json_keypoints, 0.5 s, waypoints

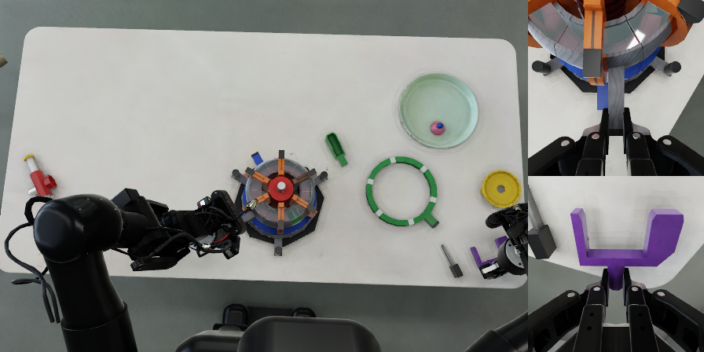R 234 -488 39, -19 -6 -98, 38 -93 -1, 17. L 294 104 134, 20 -33 -92, -85 -53 0, 15. Camera 140 29 1358, 21 1 -98, 5 -100 0
{"right": {"points": [256.6, -480.4, 156.9, 227.1, -470.7, 39.5, 241.1, -505.1, 39.0]}, "left": {"points": [270.2, 142.9, 245.2, 279.3, 94.6, 134.3, 308.7, 112.8, 134.2]}}

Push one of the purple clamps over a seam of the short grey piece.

{"right": {"points": [240.6, -466.7, 171.6, 211.5, -455.4, 55.3, 218.4, -474.1, 53.5]}, "left": {"points": [270.3, 142.7, 245.2, 285.4, 98.3, 134.3, 302.4, 108.9, 134.2]}}
